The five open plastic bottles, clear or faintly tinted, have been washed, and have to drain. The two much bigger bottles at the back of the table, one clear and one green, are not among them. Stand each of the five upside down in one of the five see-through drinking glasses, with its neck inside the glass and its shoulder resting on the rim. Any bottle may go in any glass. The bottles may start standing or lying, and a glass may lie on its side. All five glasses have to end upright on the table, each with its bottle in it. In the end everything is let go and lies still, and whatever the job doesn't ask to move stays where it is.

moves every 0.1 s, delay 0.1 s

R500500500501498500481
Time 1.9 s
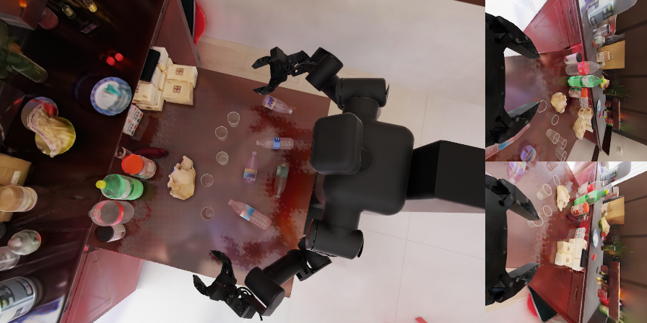C580 R506780387418558498497500600103e621771350 L459779203434556549560500580104e566776212

R500501500502495499481
R502503501504489498484
R503504501506485498493
R505507503508484497500e519482533
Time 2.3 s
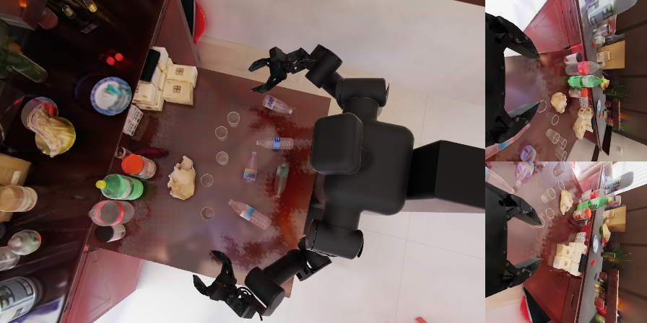C580 R505780386419558490486496599085e623769355 L459779203434556549560500580104e566776212

R506508502508483497500e518480534
R507508504508483497500
R507509502507483497500
R506509502508483497500
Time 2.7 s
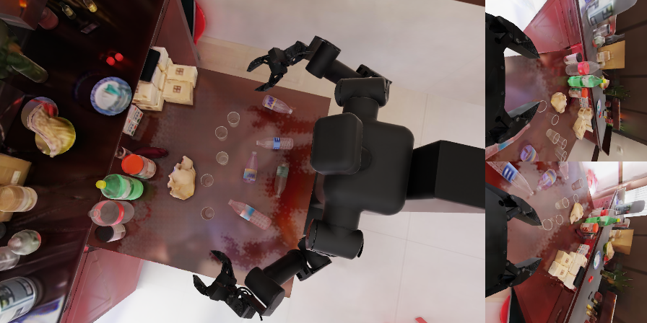C580 R507782386425562477461486591084e629762366 L459779203434556549560500580104e566776212

R507509502508483497500
R507509501507482498500
R507509501507482498500
R508510501507483497500
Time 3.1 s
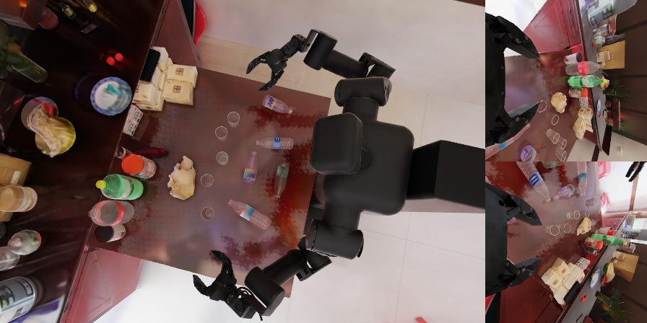C580 R509785386434567466439478576084e630756376 L459779203434556549560500580104e566776212

R508509500507483498500
R508510499507482498500
R508511500507482498500
R508511500507482498500
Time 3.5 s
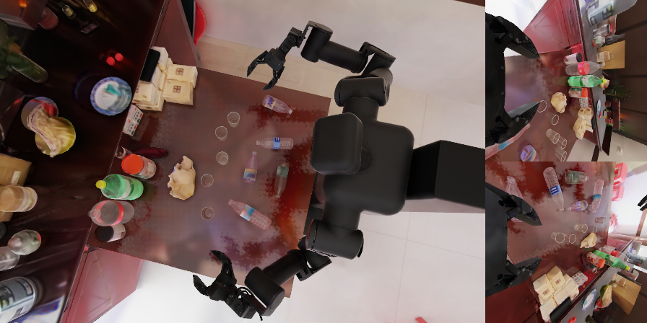C580 R512788386445572458421473555084e628751384 L459779203434556549560500580104e566776212

R507510499507483498500
R507510499507482498500
R508510499507482498500
R508511500507482499500
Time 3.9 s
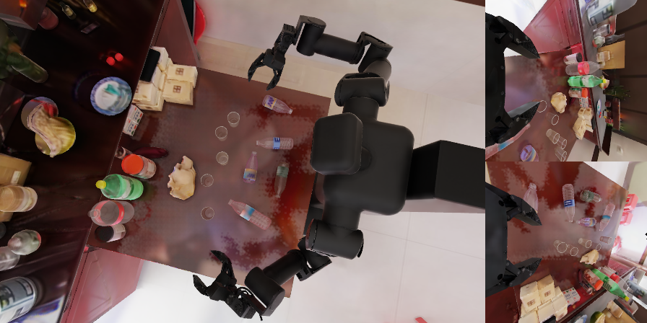C580 R515792385459578453409470530084e624746391 L459779203434556549560500580104e566776212

R508511500507482499500
R508512500508483498500
R508511500508482499500
R509511499507482499500
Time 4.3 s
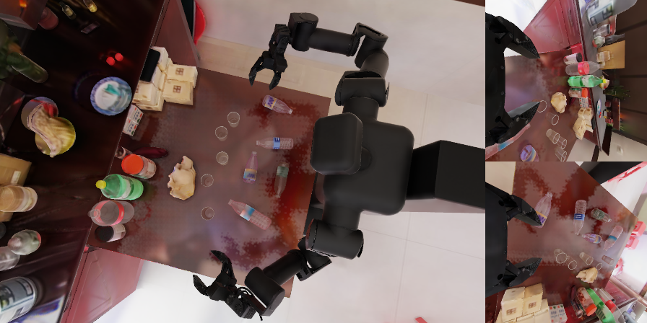C580 R519796384472584453405469502084e618742397 L459779203434556549560500580104e566776212

R509512500507482499500
R509512499508482499500
R509512500508482499500
R509511500507482499500
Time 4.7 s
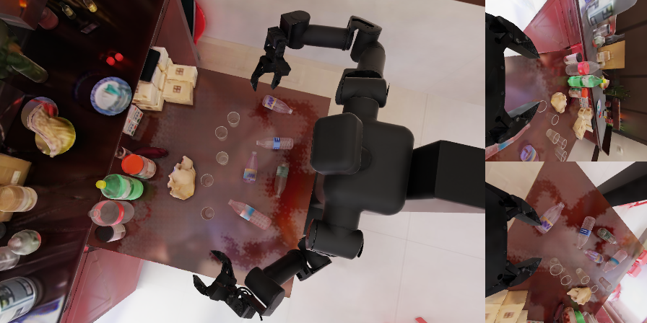C580 R523801384485589456408472474084e612738402 L459779203434556549560500580104e566776212

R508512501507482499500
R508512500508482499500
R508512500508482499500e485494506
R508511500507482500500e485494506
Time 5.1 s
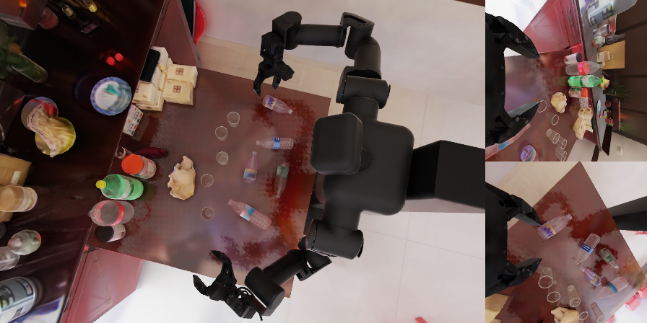C580 R527807384497593464418477448084e606736404 L459779203434556549560500580104e566776212

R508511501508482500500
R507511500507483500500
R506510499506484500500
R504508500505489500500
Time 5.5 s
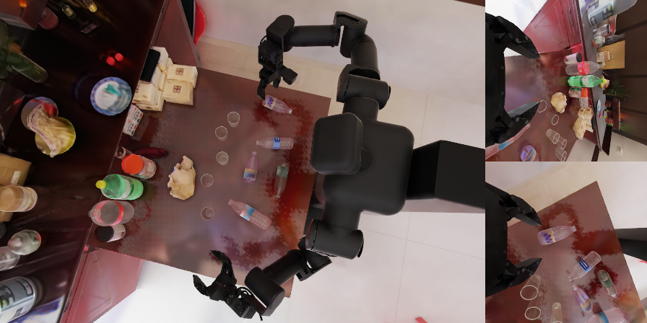C580 R531811384505597474434484427084e601736406 L459779203434556549560500580104e566776212

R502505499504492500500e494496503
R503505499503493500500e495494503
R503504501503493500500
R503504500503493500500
